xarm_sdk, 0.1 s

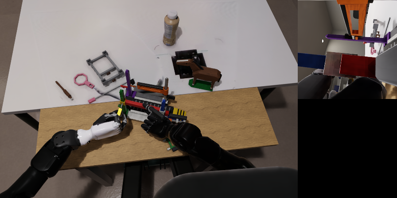R 465 57 118, 76 63 14, 14 5 -99, 22, tips -1 94 170, -1 138 178, -14 100 120, -32 100 120, -50 102 118. L 452 146 111, 89 -39 -24, -39 -92 2, 10, tips -1 106 161, -4 137 172, 7 102 116, 26 106 115, 44 111 111. Camera 117 64 872, 44 -3 -90, -8 -100 0
right.set_servo_cartesian([465.1, 56.9, 118.1, -82.2, -2.9, -50.5])
right.set_gripper_position(183)
right.move_thumb(-0.6, 94.2, 170.5)
right.move_index(-1.3, 137.7, 178.2)
right.move_middle(-14.3, 100.1, 119.8)
right.move_ring(-32.0, 99.9, 119.6)
right.move_little(-50.3, 102.4, 118.4)
left.set_servo_cartesian([451.9, 145.8, 111.2, 174.0, -76.1, -17.2])
left.set_gripper_position(92)
left.move_thumb(-1.0, 106.0, 160.8)
left.move_index(-3.8, 137.1, 172.4)
left.move_middle(7.3, 102.1, 116.0)
left.move_ring(26.2, 106.3, 114.8)
left.move_little(44.2, 110.9, 111.4)

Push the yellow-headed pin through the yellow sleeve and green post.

right.set_servo_cartesian([465.6, 57.7, 118.5, -81.9, -2.8, -50.4])
right.set_gripper_position(0)
right.move_thumb(-0.6, 94.1, 170.5)
right.move_index(-1.3, 137.2, 178.1)
right.move_ring(-32.0, 100.0, 119.4)
left.set_servo_cartesian([450.3, 146.6, 111.7, 173.5, -76.6, -16.5])
left.set_gripper_position(0)
left.move_thumb(-1.0, 105.1, 161.4)
left.move_index(-3.7, 136.5, 172.2)
